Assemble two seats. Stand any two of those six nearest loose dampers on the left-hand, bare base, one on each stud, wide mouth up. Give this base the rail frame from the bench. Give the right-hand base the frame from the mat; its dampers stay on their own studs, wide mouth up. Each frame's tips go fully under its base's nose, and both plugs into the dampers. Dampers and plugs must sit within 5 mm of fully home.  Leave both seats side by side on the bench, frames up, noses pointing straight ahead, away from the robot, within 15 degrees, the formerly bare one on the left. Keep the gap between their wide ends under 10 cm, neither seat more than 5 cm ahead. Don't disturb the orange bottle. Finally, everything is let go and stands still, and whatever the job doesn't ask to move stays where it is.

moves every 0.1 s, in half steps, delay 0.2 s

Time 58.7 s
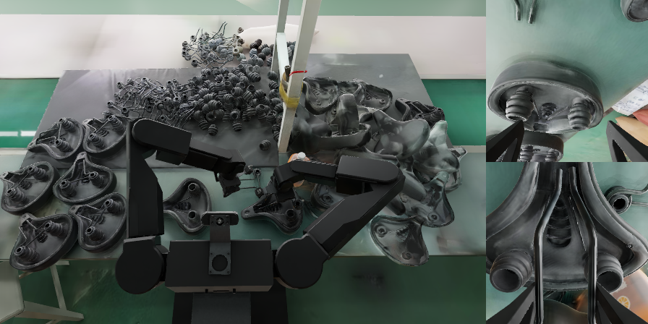C559 R541761367507600502476500597049e604679347 L482753372471594485541498409073e432664373

R502494496 L556506552510512479500
R502494496 L558508543506510481500
R502492496 L558514541506512481500
R502494496 L562518549510516477500
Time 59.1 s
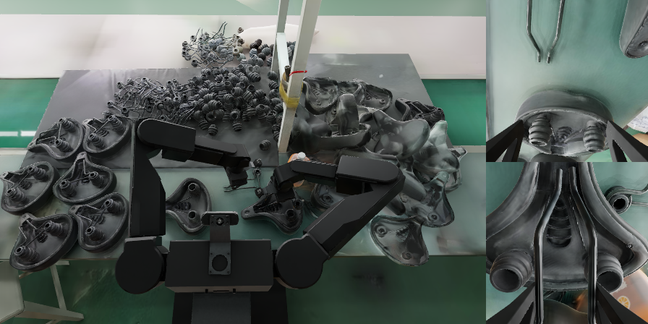C559 R541761367507600502476500597049e604679347 L492754381481598493532500405073e435665374

R502494498 L547514536507510483500
R502494498 L541524533503504490500
R502494498 L541532533503506490500
R502494498 L541538531501504492500
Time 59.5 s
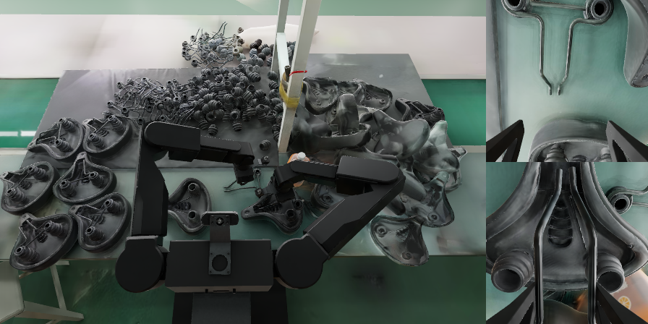C559 R541761366507600502476500597049e604679347 L500758388492600499522501403073e438671376

R502494498 L522522520e509538507
R502494498 L516516521504500496500e501534508
R502496498 L519518514501500492500
L515520517
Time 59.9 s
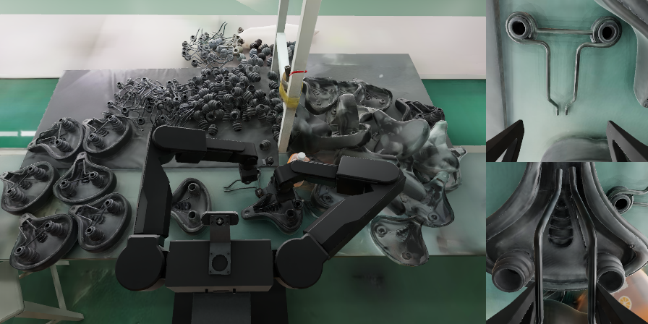C559 R541761366507600502476500597049e605679347 L506765391495600500518501402073e441677377

L511516517502498496500
L513514513e502524504
L511514509502502498500e500526504
L515512507
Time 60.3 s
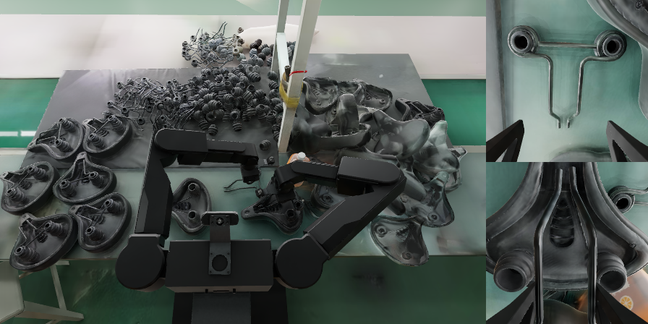C559 R541761366507600502476500597049e605679346 L508768393498600500518501402073e442682378

L513506513
L513506513502500496500
L513504509
L506502505
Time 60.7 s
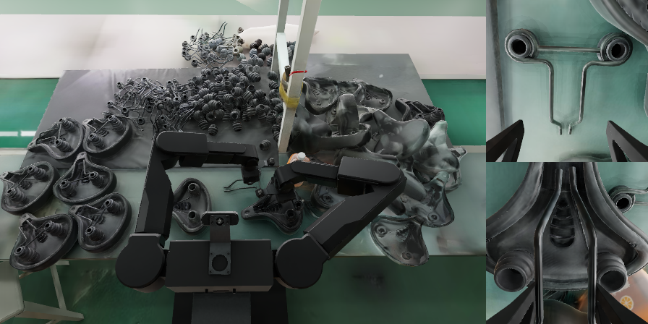C559 R542761365507600502476500597049e605679346 L509771394499600500517500402073e442685378

L506496505
L506496505
L506496505
L506496505
L506496505
L506496505
L504496504
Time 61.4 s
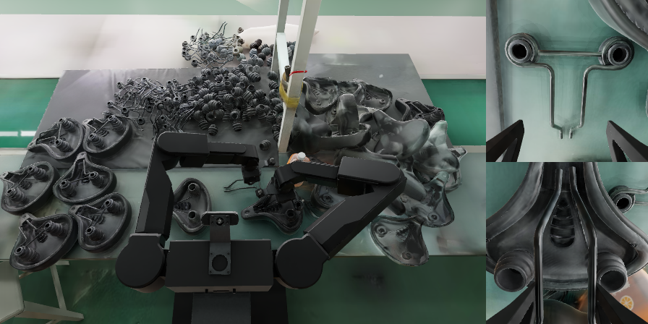C559 R542761365507600502476500597049e605679346 L509772395500600500517500402073e442686379

L502496502
hold
hold
L502496502
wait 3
R492506497
R483514493498502502490
R477516488494502504490
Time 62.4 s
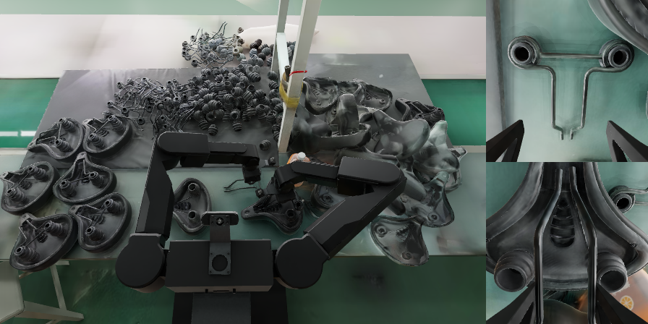C559 R541761366507600502477500597049e605679346 L510772395501600500517500402073e442686379

R477520486494502504490
R479514492
R481510494
R480510496498496502490
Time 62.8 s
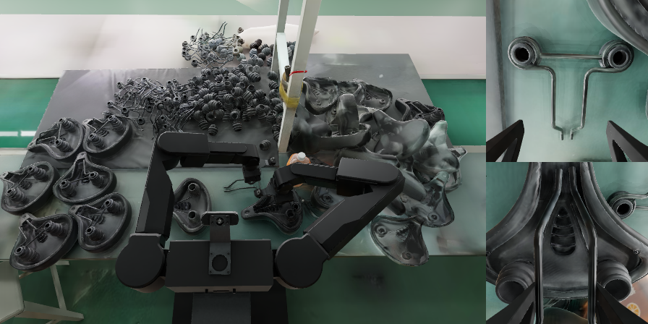C559 R539764364505600500481501598049e605681347 L510772395501600500517500402073e443686379

R479512494
R482512496498496502490
R480510496498496502490
R480508498
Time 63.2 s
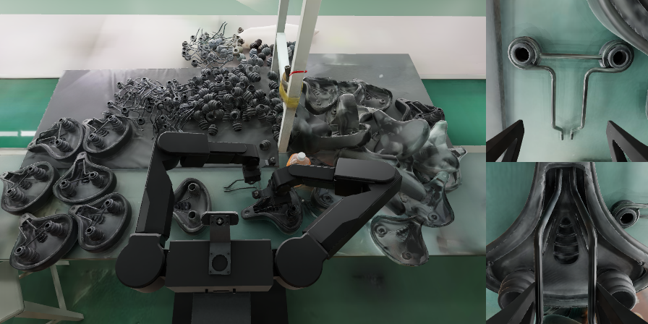C559 R537765363503600499481502598049e604682348 L510772395501600500517500402073e443686379

R484506499
R488504501e497510506
R492502501
R492502501
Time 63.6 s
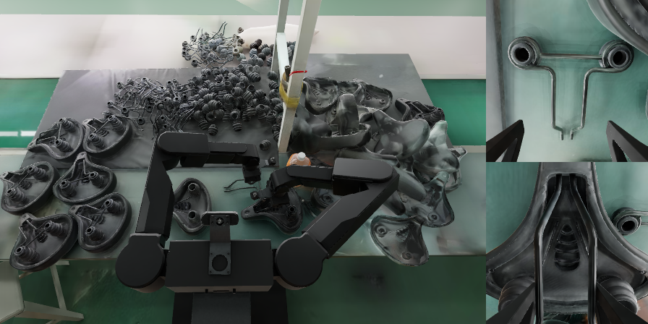C559 R536766363502600498480502598049e603683350 L510772395501600500517500402073e443686379

R494500504
R494500502
R494500504
R494500502
R494500502
R494500502
R494500502
R494500502
R494500502
R496500502
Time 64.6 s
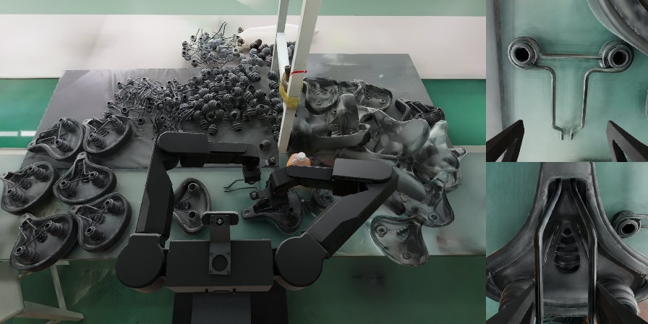C559 R535766363502600498480502598049e603684350 L510772395501600500517500402073e443686379

R496500502
hold
hold
R500506502500500502506
